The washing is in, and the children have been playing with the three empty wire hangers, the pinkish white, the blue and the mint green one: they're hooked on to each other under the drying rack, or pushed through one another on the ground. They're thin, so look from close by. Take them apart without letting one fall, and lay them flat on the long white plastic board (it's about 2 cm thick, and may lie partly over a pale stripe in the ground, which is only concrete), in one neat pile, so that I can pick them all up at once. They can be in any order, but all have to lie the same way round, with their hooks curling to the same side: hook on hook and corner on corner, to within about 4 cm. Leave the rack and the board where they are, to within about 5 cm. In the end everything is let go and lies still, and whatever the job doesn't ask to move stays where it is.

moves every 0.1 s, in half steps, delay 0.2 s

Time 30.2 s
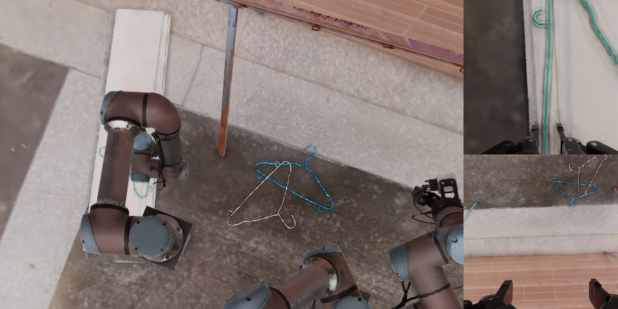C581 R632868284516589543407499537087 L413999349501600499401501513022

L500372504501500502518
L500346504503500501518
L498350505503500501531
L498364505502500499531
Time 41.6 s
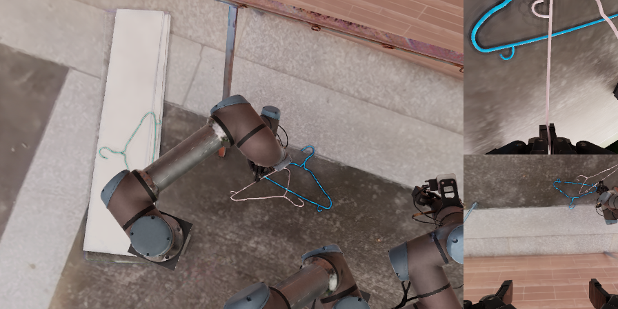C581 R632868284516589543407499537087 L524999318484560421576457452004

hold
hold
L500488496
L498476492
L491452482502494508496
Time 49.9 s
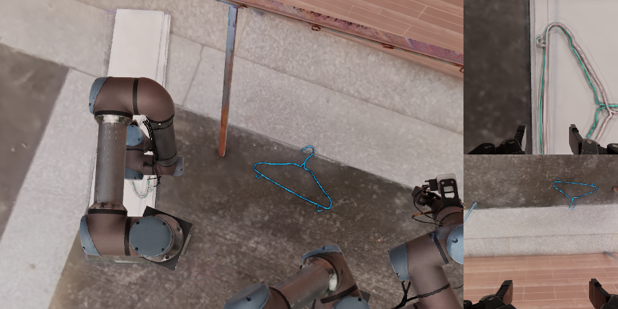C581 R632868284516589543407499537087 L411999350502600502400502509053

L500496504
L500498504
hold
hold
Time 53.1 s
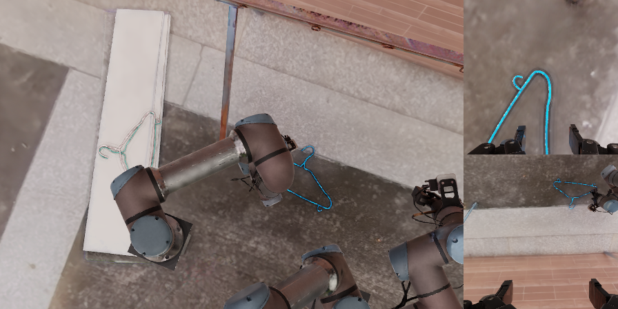C581 R632868284516589543407499537087 L544999341502600498500502600053

L501506497
L496504497
L496504497
L495502498
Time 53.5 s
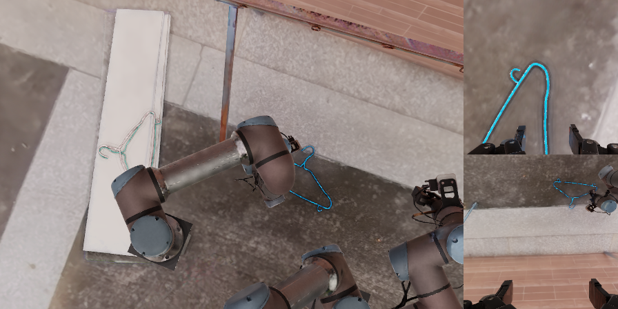C581 R632868284516589543407499537087 L546999341502600499501501600053

L497502499
hold
hold
hold
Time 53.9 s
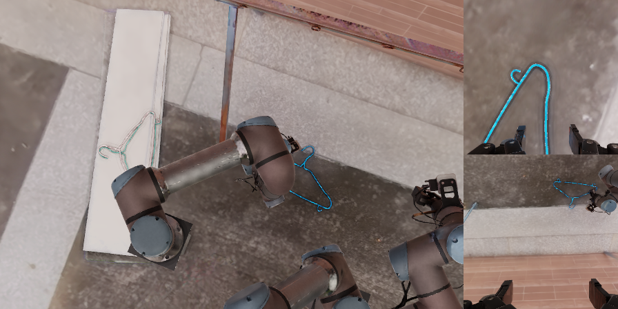C581 R632868284516589543407499537087 L545999341502600499501501600053

hold
L501516502500502500491
L503534501500502500491
L505560502498502501482
L506582503498502501482
L505586502498500501489
L504586500500500500491
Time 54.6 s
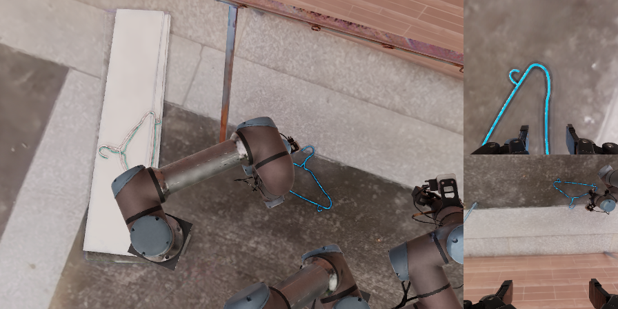C581 R632868284516589543407499537087 L546999341502600499502501600044

L503570501
L502556499
L502540499
L502530499
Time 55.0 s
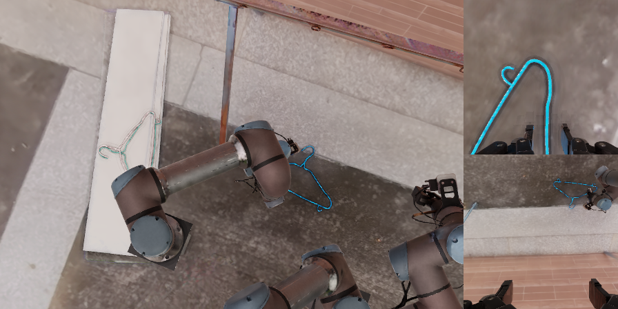C581 R632868284516589543407499537087 L546999341502600499502501600035

L502520499
L502514499
L500508500500500500465
L500504500500500500465
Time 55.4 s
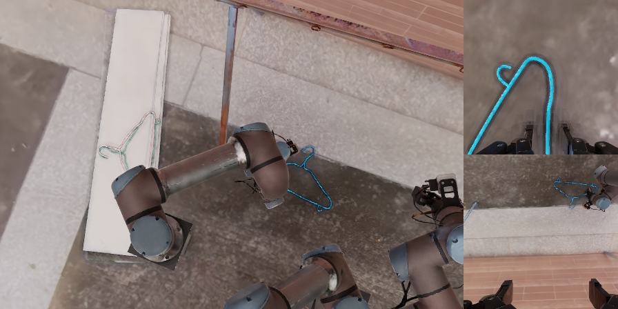C581 R632868284516589543407499537087 L546999341502600499502501600035

L500502500500500500465
hold
L501500502500500500478
L501500502500500500492
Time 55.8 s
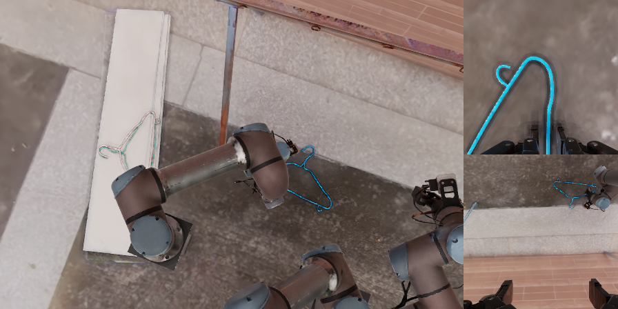C581 R632868284516589543407499537087 L546999341502600499502501600008

hold
hold
hold
hold
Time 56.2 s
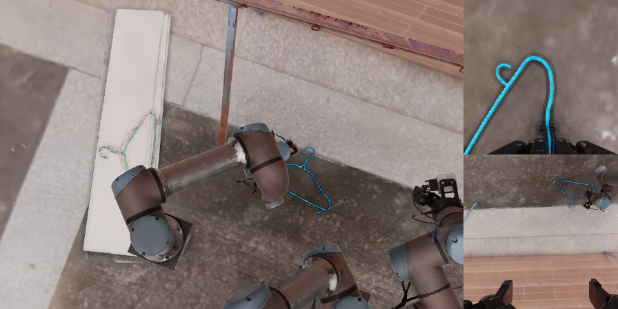C581 R632868284516589543407499537087 L546999341501600499502501600004

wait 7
L500492500
L500484500
L499458498
L497432499
L500420500
L500418500
L500438500
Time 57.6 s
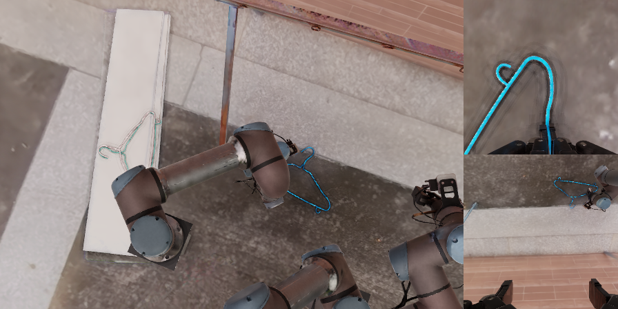C581 R632868284516589543407499537087 L545999340501600499502501600004

L503456501
L503474501
L504484503
L505490502
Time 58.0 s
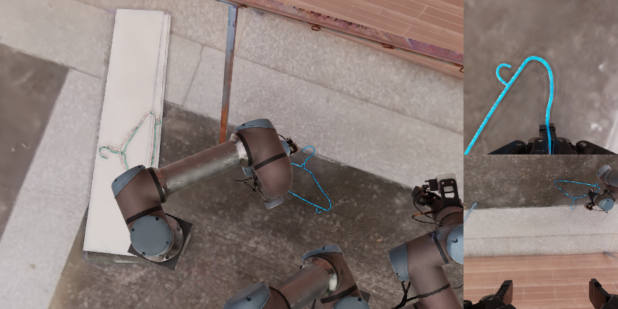C581 R632868284516589543407499537087 L545999340501600499502501600004

L505492502
L505494502
L504496503
hold
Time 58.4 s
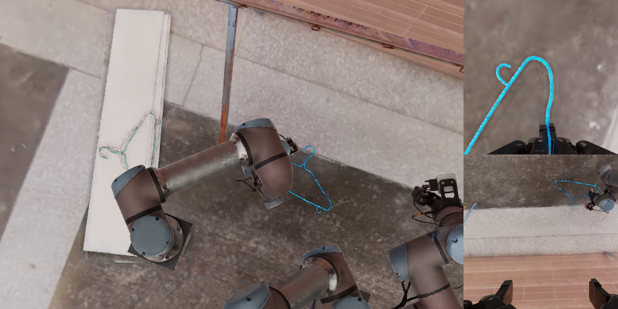C581 R632868284516589543407499537087 L545999340501600499502501600004

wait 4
L486496496496500502496
L472490490495500503496
L431474477489500508496
L396460467483498511496
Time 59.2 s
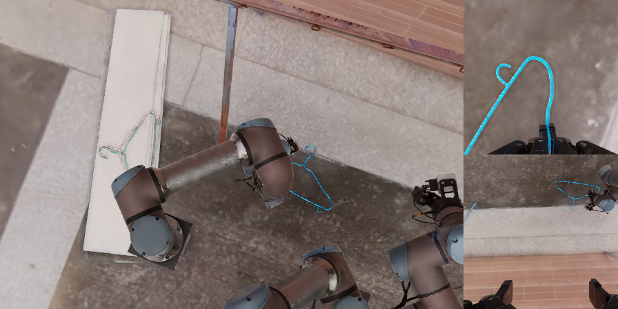C581 R632868284516589543407499537087 L545999340501600498502502600004

L357444456476496515496
L327430447473494517496
L309418443470490516496
L299408441468488517496
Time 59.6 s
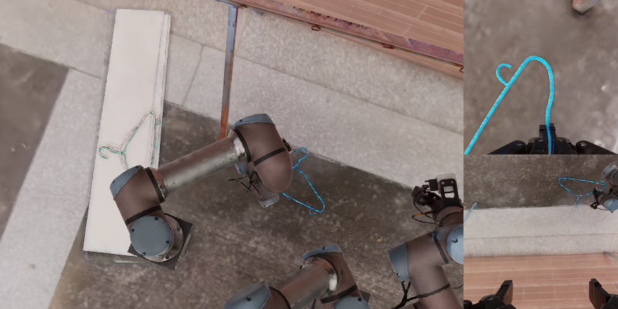C581 R632868284516589543407499537087 L531999336496600491500509600004

L296400443469484514496
L294394444470480511496
L293390447472476511496
L294390449473472510496
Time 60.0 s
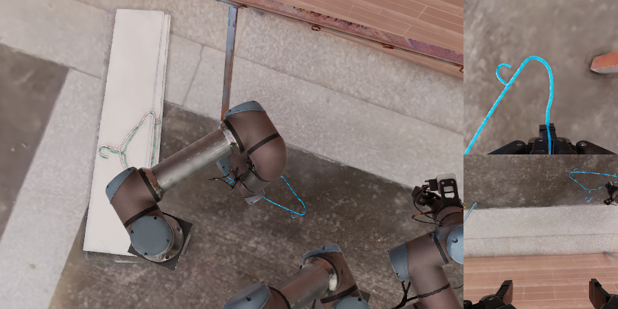C581 R632868284516589543407499537087 L507999330491597478494521597004

L293392447477464508496
L291396448480458509496
L288406447482450509496
L287416443485442510496
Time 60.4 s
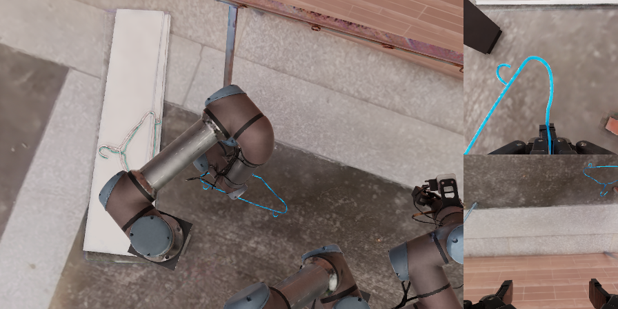C581 R632868284516589543407499537087 L482999324491594467481531593004

L284434443489432513496
L283448441492424515496
L287472441497412520496
L293492442501406522496
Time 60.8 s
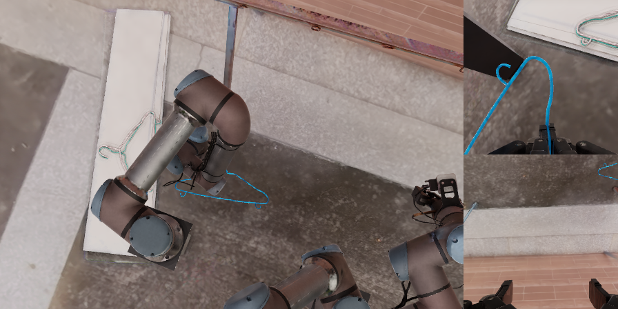C581 R632868284516589543407499537087 L456999318496591460457535583004

L306520449507400526496
L316540452508398528496
L332562465513396529496
L345576476516396530496
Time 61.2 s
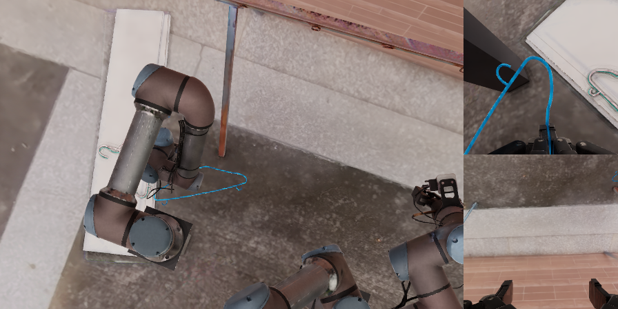C581 R632868284516589543407499537087 L432999313503592461425528560004

L357590494520396530496
L364600509525396530496
L372606527531396529496
L376608543535398527496
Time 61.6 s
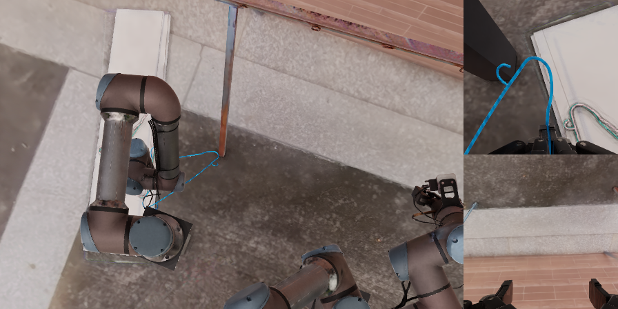C581 R632868284516589543407499537087 L414999311507595470404514524004

L383604557538404525496
L391596567539410522496
L410578561534426518496
L429560554528442515496
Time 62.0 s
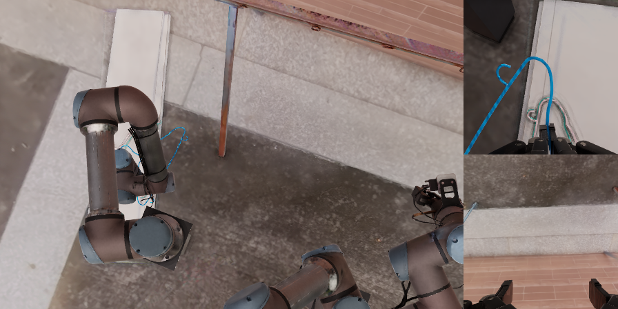C581 R632868284516589543407499537087 L399999318505599487401503484004

L453540534518462509496
L470524520512476505496
L484514508505488502496
L492508502503494501496
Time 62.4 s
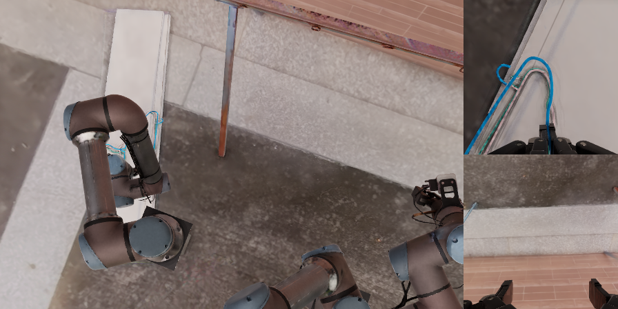C581 R632868284516589543407499537087 L391999324501600499407500463004

L497504499
L501504497
L501502497
L501502497
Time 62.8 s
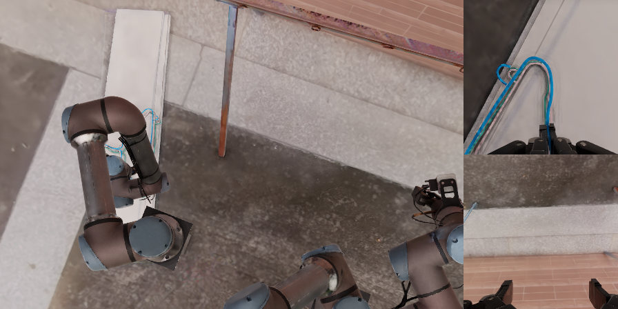C581 R632868284516589543407499537087 L390999325500600500408501460004

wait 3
L502512499
L502526499
L504546500
L504560500
L504562500
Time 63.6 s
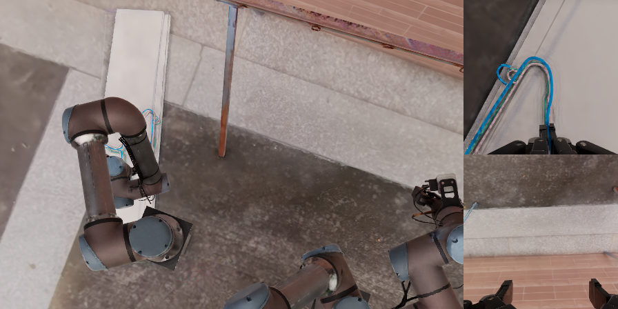C581 R632868284516589543407499537087 L390999324501600500408501460004

L503558501
L502548499
L500538500
L500526500
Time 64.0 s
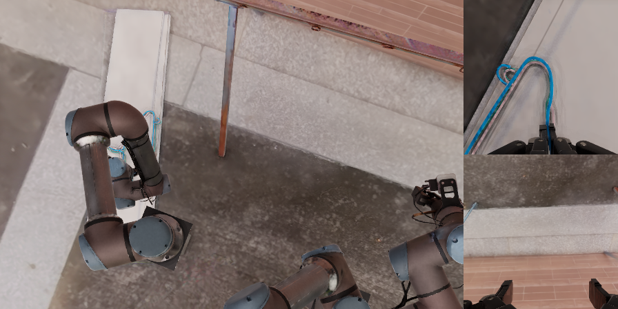C581 R632868284516589543407499537087 L390999324501600500408501460004

L500516500
L500508500
hold
hold
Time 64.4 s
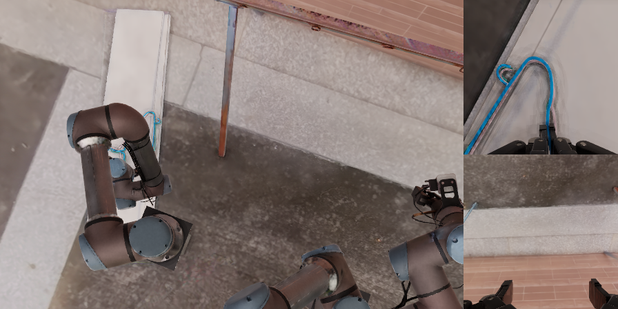C581 R632868284516589543407499537087 L390999324501600500408501460004

hold
hold
L500498500500498500518
L500498500500498500518
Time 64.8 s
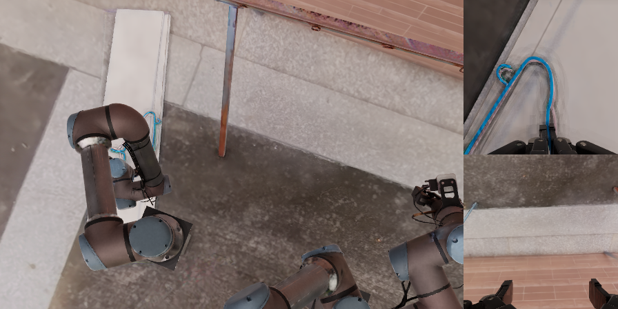C581 R632868284516589543407499537087 L390999324501600500408501460004

L500496500500498500518
L500496500500498500518
L499484503500500500509
L500472504
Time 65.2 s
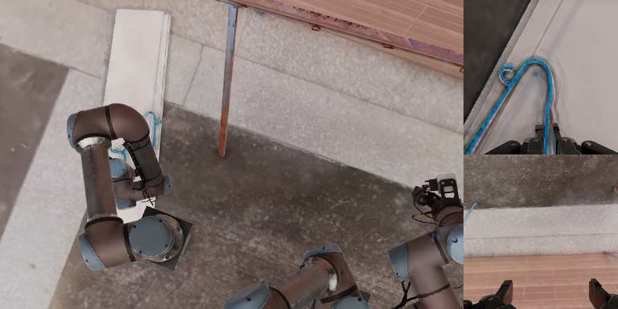C581 R632868284516589543407499537087 L391999324501600500409501460022

L498434505
L499400503
L499362503501500502524
L499334503501500502524
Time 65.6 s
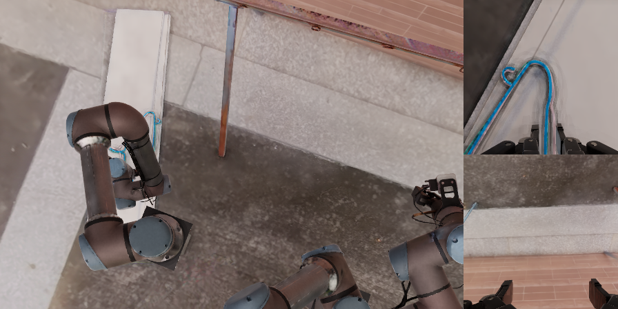C581 R632868284516589543407499537087 L391999324501600500409501459022

L499316503501500502540
L499306503500500500540
L501326502502500499540
L500348500502500499540
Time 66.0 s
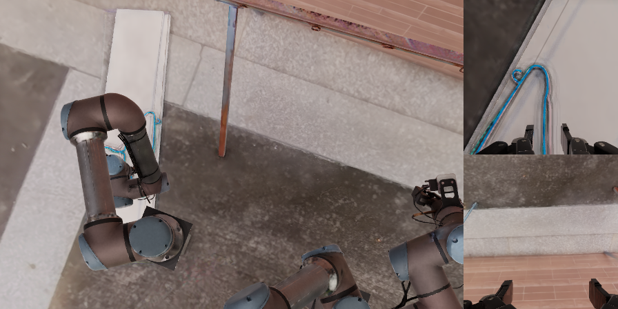C581 R632868284516589543407499537087 L390999324500600500409500459046

L500394500502500499530
L500432500500500500525
L501464502500502500517
L499482503500502500505
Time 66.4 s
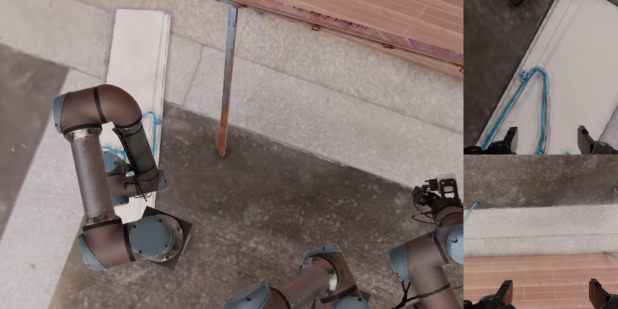C581 R632868284516589543407499537087 L390999324500600500409500459083

L501492502
L499496503
hold
hold
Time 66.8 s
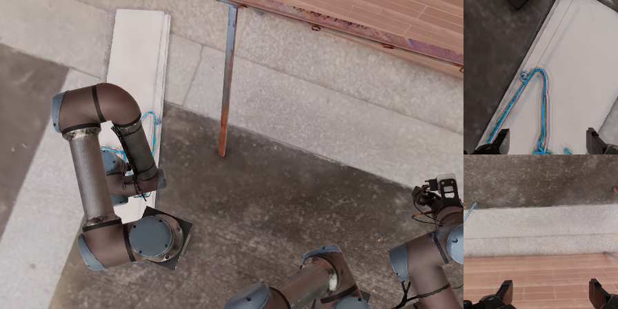C581 R632868284516589543407499537087 L391999324500600500409500459087

hold
hold
hold
hold
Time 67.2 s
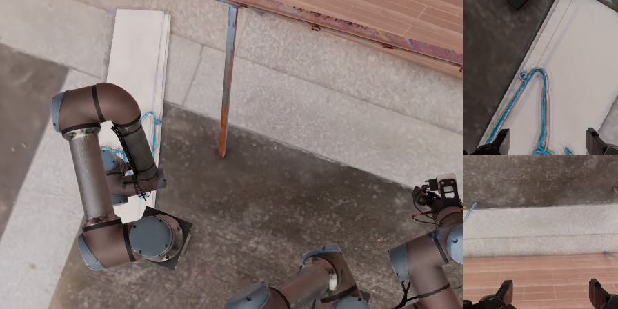C581 R632868284516589543407499537087 L390999324500600500408500460087

hold
hold
hold
hold
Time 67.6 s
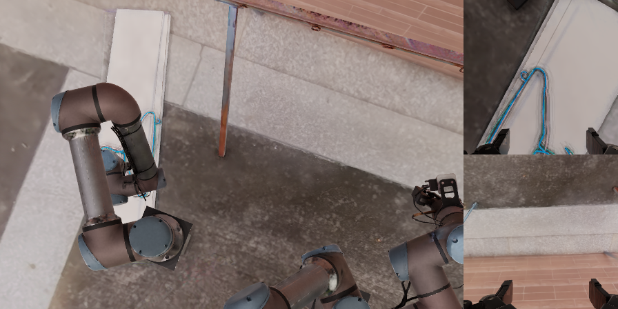C581 R632868284516589543407499537087 L390999325500600500408500460087

hold
hold
hold
hold
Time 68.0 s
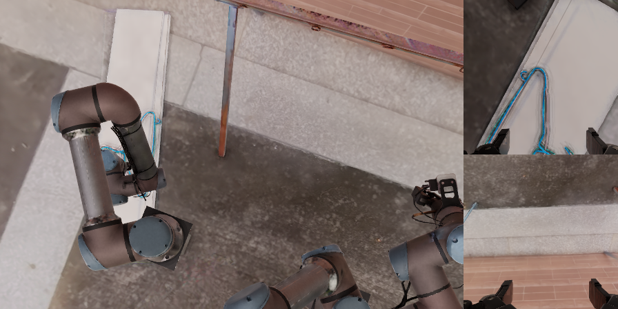C581 R632868284516589543407499537087 L390999325500600500408500460087

hold
hold
hold
hold
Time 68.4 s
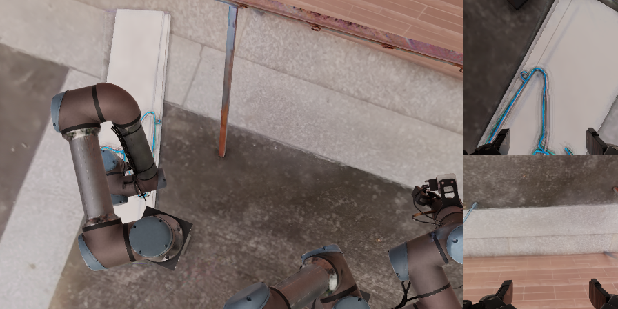C581 R632868284516589543407499537087 L390999324500600500408500460087

done
